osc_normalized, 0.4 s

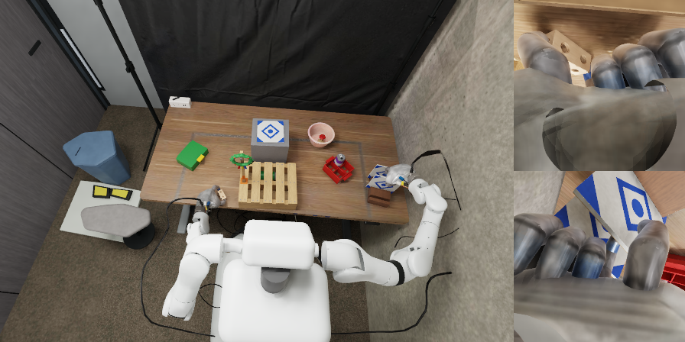R 485 -599 134, 2 -1 -100, -97 24 -2, 28, tips -47 -150 218, -49 -198 219, -19 -163 136, 2 -167 131, 22 -172 125. L 393 264 15, 28 -42 -86, 83 55 1, 56, tips -47 131 216, -50 209 218, -11 152 137, 10 155 132, 31 158 127. Camera -179 42 1379, 48 2 -88, 6 -100 1

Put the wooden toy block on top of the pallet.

[-0.001, 0.000, 0.065, 0.000, 0.000, 0.000, 0.38, 0.000, 0.000, 0.000, 0.000, 0.000, 0.000, 0.000, 0.000, 0.000, 0.000, 0.000, 0.000, 0.000, 0.000, 0.000, 0.000, 0.002, 0.024, -0.007, -0.001, -0.001, 0.73, 0.000, 0.000, 0.000, 0.000, 0.000, 0.000, 0.000, 0.000, 0.000, 0.000, 0.000, 0.000, 0.000, 0.000, 0.000]
